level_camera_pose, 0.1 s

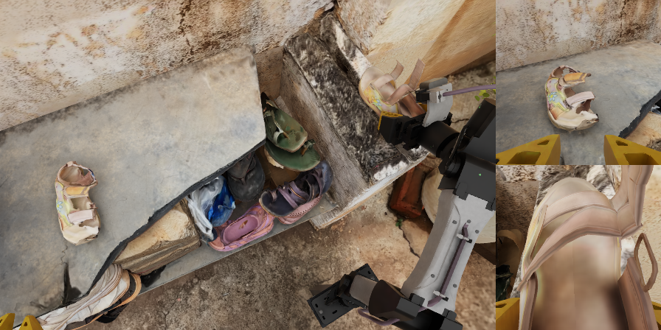R 309 596 347, -38 45 81, 92 9 38, 62. L -348 510 -52, 7 11 99, 100 2 -8, 25. Camera 650, -2 93 36, 100 2 0
R577649337462545581592509538062 L413628237507511599600502492025

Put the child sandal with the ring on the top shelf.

R572648335462545581592508538056 L413627237507511599600502492024
